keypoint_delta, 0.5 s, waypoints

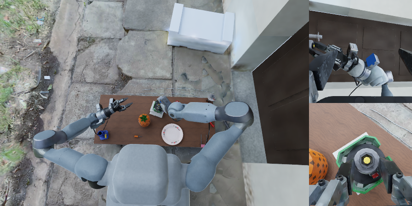R 30 1223 385, -32 87 38, 76 -1 65, 34. L -174 1097 377, 89 -19 41, -25 -97 8, 84. Camera 1529, 0 95 31, 100 0 0

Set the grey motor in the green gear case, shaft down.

R498500499490501489512501508 L501500500498495500501503500
